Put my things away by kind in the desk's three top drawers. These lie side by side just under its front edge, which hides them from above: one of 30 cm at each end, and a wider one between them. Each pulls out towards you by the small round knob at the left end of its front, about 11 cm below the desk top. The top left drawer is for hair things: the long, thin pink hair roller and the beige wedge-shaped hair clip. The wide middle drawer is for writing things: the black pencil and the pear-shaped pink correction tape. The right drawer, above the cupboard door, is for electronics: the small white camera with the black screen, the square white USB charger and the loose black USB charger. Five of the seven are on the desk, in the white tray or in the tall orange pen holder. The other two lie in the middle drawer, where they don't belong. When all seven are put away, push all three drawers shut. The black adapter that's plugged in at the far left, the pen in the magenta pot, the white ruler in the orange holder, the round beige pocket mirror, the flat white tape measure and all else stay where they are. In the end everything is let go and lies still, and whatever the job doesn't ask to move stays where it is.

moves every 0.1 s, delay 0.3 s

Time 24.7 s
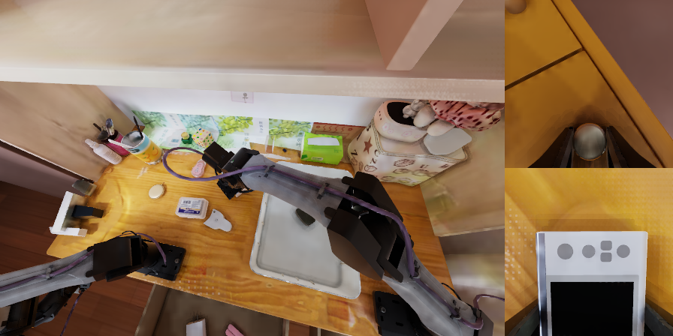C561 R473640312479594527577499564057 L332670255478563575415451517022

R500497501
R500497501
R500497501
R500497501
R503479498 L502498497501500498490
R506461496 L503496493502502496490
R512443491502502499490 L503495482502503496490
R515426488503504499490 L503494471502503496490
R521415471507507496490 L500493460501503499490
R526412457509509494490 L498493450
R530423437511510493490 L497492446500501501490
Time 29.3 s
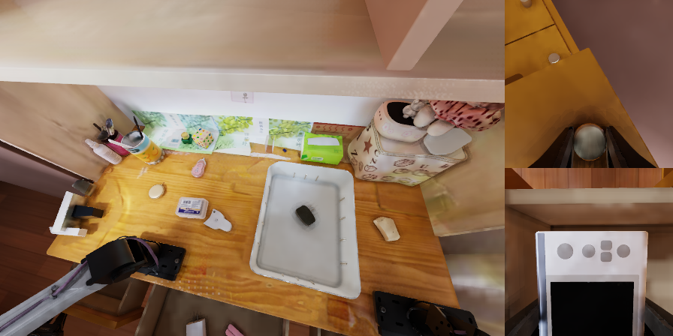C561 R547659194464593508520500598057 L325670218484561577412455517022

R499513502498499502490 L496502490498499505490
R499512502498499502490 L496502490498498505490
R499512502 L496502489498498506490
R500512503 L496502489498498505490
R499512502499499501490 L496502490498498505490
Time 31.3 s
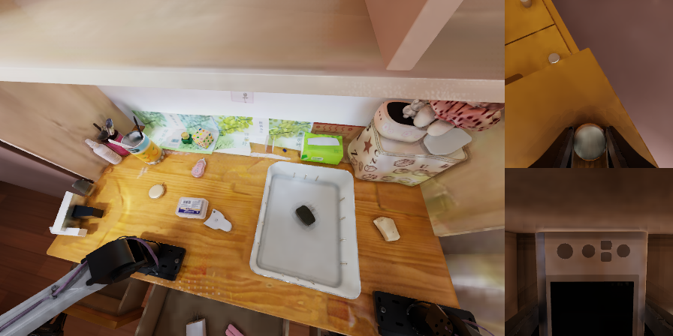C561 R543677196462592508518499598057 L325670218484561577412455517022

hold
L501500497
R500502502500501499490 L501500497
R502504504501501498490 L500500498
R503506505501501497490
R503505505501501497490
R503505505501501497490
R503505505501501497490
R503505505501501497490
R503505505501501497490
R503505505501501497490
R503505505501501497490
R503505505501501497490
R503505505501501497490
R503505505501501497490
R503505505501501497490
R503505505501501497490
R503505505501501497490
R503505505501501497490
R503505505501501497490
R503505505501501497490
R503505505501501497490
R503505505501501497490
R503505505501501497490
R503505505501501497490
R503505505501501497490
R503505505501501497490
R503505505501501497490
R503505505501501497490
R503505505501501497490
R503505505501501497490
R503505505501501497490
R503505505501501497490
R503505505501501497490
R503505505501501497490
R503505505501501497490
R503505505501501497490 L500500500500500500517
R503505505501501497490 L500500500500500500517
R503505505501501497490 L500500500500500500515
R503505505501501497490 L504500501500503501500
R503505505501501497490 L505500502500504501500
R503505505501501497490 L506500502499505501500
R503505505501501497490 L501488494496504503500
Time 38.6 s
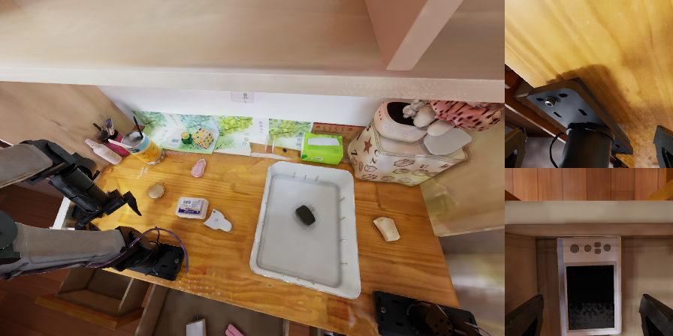C561 R543664196464593510520497598065 L397621272517589459568520571089

R511471507504500495500 L537494489498562488500
R512471509504500495500 L534494482497563489500
R513470511505500495500 L532495478496563490500
R514469511504499495500 L529496472495563490500
R514467510504499495500 L526496469495563491500
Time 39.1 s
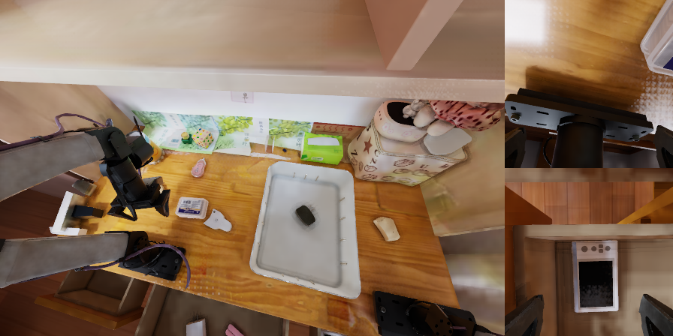C561 R543651194463593510521498598065 L417620278497591458600505505089

R517467512505497492500 L522498466495563490500
R520467513506496489500 L520499465495563489500
R528466521507494481500 L517501463494562488500
R535464528508493474500 L516503463495563486500
R540462537506494467500 L514505462494563483500
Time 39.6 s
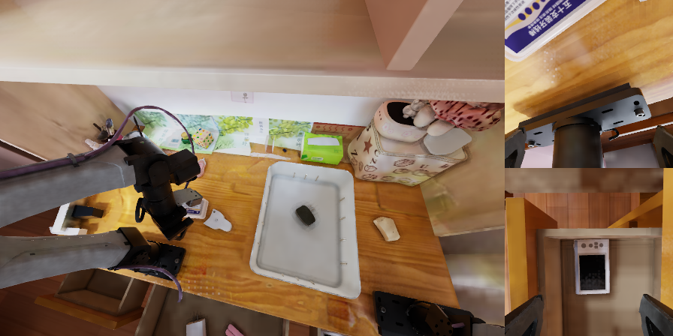C561 R544638195465593510520497598065 L434620270479592467573492432089

R545461542504494463500 L513505462494563481500
R547463548500497461512 L511507462493562480500
R548465549497499461512 L511509461493562478500
R544471549494501467507 L510512459493562477500
R541476547493502473500 L511514458492562475500
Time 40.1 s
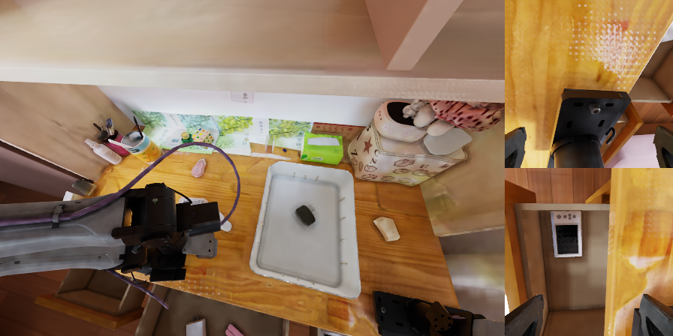C561 R549623204491599513519489598067 L444621253477595478502478402089

R538483544493506480500 L512515457492561473500
R535486542493509486500 L513517456491560471500
R533489540494513492500 L513519452490559468500
R531490540496515496500 L514521448489557467500
R528492541500516501500 L512526447489546469500
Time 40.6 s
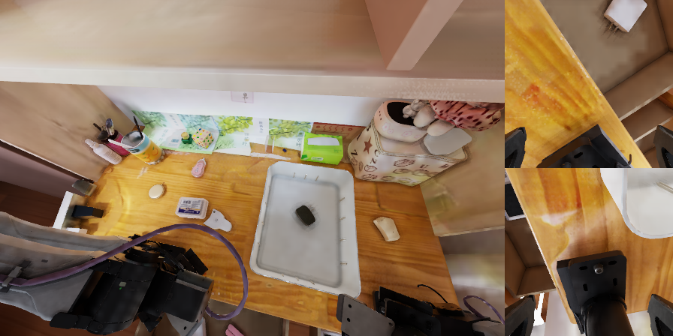C561 R559614226522597505534487593076 L448625234487597481430478432089

R525493543503517505500 L512530448490536472500
R525494544507518509500 L510533455490522477500
R525495546509519511500 L510532460490513480500
R526496549512519513500 L512529465488503483500
R526497552515518515500 L512526468488496485500
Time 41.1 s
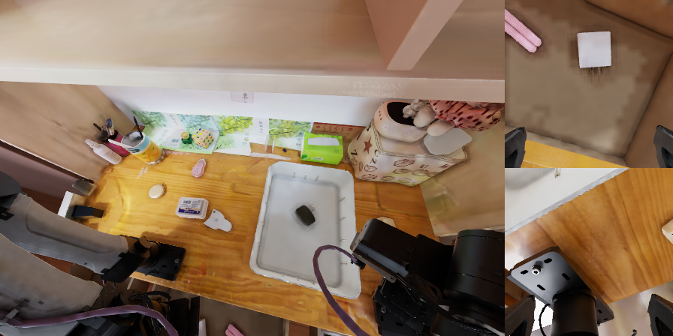C561 R569613244523597495564489576076 L445636214498596472401494485089

R527504551517517516500 L511525475489491489500
R527510548517516517500 L510524481490488492500
R522517537514512515500 L510521488492488494500
R517524525510509513500 L508518494495490495500
R507522511505504509500 L507512499498494495500
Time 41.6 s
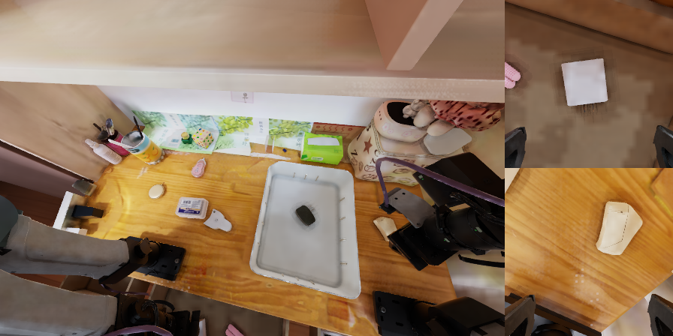C561 R583613264508600505589491544076 L441651205503593465401498486089

R501518501501502506500 L506509503500498494500
R497510498501499504500 L506505504501501493500
R496506497500498504500 L506502504501503493500
R495503496500498503500 L507500503501503493500
R495503496500498503500 L507500504501504493500
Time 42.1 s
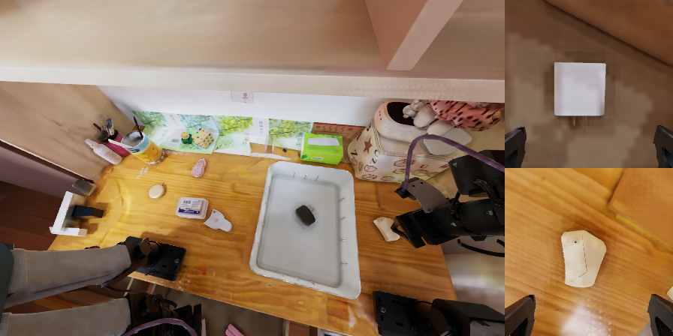C561 R591620271500599512596496529076 L440658204504593463404493473089

R494503495500498503500 L507500504502504493500
R494503495500498503500 L506500504502504493500
R494503494499498503500 L506500504502504493500
R494502494499498503500 L506500504502504493500
R494502494499498503500 L506500504502504493500
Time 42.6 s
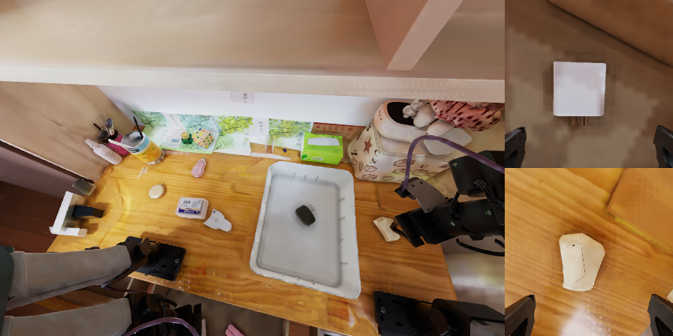C561 R591621272500599513596496529076 L440658204504593463404493473089

R494502494499498503500 L507500504502504493500
R494502494499498503500 L507500504502504493500
R494502494499498503500 L506500504502504493500
R495502494499499503500 L506500504502504493500
R496501495 L507500504502504493500
R498500497 L507500504502504493500
R499499498 L507500504502504493500
R499499498 L506500504502504493500
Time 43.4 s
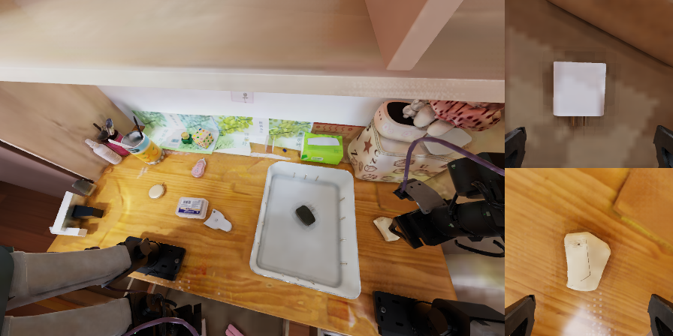C561 R590621271498599512595499530076 L440658204504593463404493473089

R500499498 L506500504502504493500
R500499498 L506500504501504493500
R500499498 L505500504501504493500
R500499498 L505500503501504494500
R500499498 L505500503501504494500
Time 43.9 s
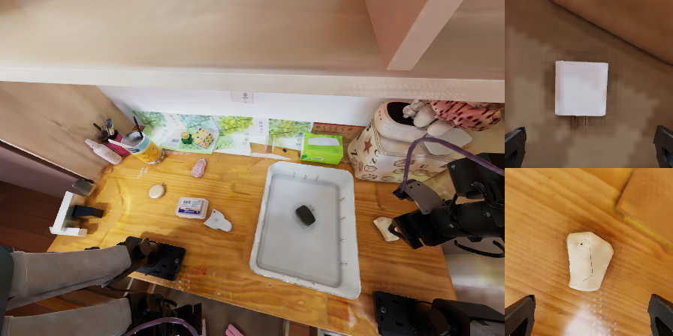C561 R590621271497599512595499530076 L440659204505593463404494472089

R500499498 L505500503501504494500
L505500503501504494500
L504500503501504494500
L504500503502504494500
L504500503502504494500
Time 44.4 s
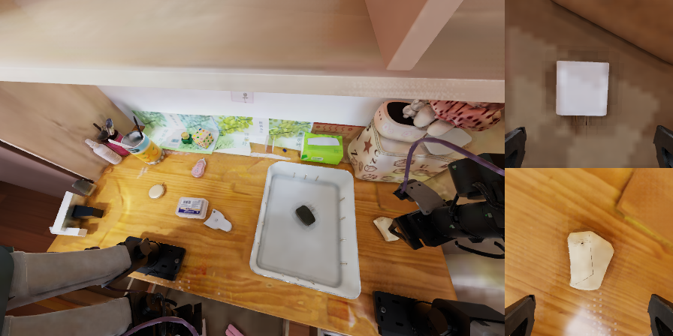C561 R590621271497599512595499531076 L441659204505593463404494472089

L504500504502504495500
L504500503501504495500
L504500503501504495500
R501506506503506500500 L508500496499504493500
R502512511505513500500 L512500489496504491500
R501523512506517500500 L516505482495504491500
R500530513506519500500 L519509476494504490500
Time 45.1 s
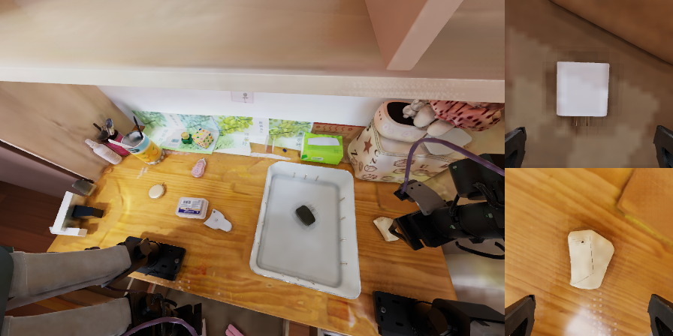C561 R590621271497599512595499530076 L441659204506593463404495472089

R499531511504513499500 L517513477496504491500
R500528510503507498500 L514513481496504491500
R501521511503503498500 L511512486497504492500
R502518510503502498500 L510512491498503493500
R502514508502501498500 L510512492498503493500
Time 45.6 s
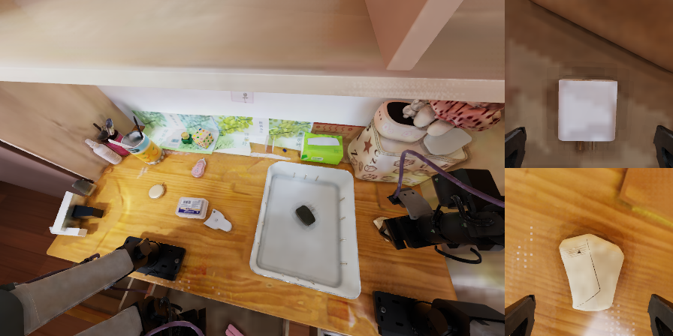C561 R589632269497599512599501515076 L443664200507592461404496473089

R502512506 L509512492498503493500
R502510504500501498500 L508512494499503493500
R501509502 L507511495499503494500
R501506502 L507509496500503494500
R502504503 L506507497500503494500
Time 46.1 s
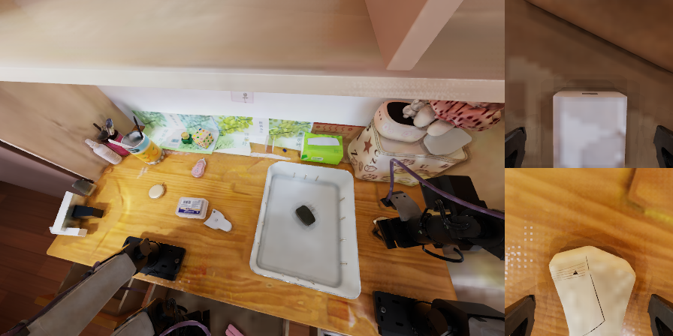C561 R589638270497599513599501514076 L444671198507592461403496474089

R502502504500501498460 L506505498500503494500
R502502504500501498460 L505505499500503495500
R502501503500501498460 L505505500501502495500
R502501503500501498460 L504505501501502495500
R502501503500501498460 L504503502501502495500
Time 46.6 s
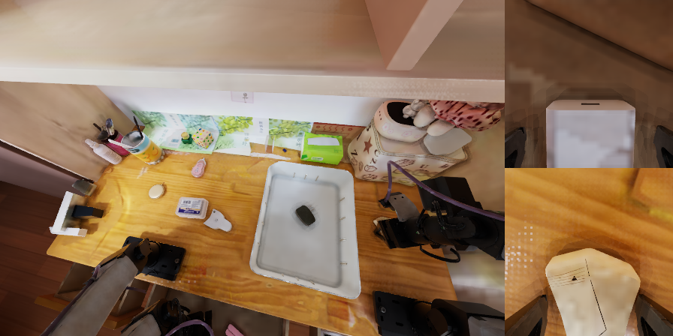C561 R589639270497599513599501514051 L444675197507592460403496475089

R502501503500501498460 L504501502501503495500
R502501503 L505500502501503495460
R501501503 L505499501501503495460
R501501503 L504499501501503495460
R502501503 L504500502501503495460
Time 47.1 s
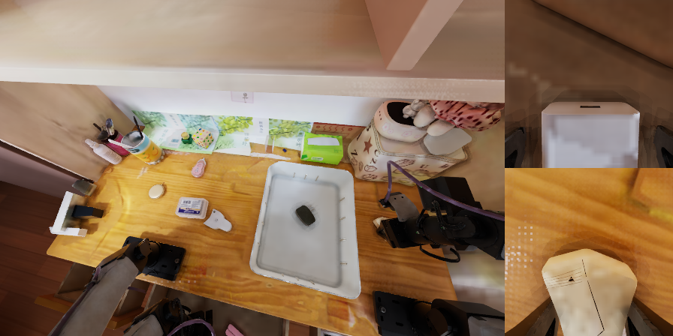C561 R589640270497599513599501514043 L444676197506592461403496475080

R501501503 L504500502501503495460
R501501502 L504499502501503495460
R501501502 L501501508503503496490
R501501502 L498502513504503497490
R501501502 L498502513504503497490
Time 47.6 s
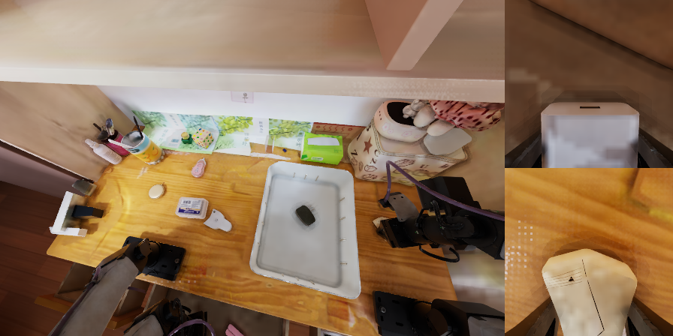C561 R589640270498599512599501514043 L444676197506592460403496475055

R501501502 L499502510504503496490
R501501502 L500501509503503496490
R501501501 L501501508503503496490
L501502508503503496490
L501502508503503496490
L501501508503503496490
R501501501 L501501508503503496490
L501501508503503496490
L501501508503503496490
L501501508503503496490
L501501507503503497490
L501501505503502497490
L501501504502502498490
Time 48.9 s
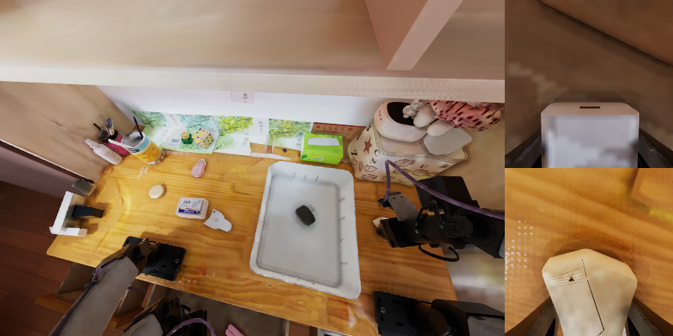C561 R589640270498599512599500514043 L443676198507592461403496475055

L501501504502501498490
L500502504
L500502504
L500502504
L500502504
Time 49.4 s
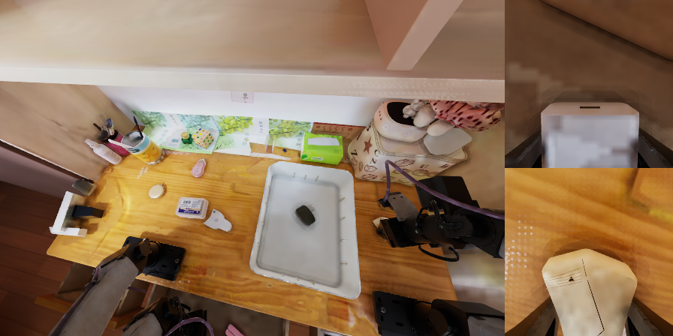C561 R589640270498599512599500513043 L443676198507592461403498476055

L500502504
L500502504
L500502504
L501501504
R501493497499500499490 L499497507504500500490
R501486494497500499490 L497493510505501501490
R501475490496500500490 L495488514506501502490
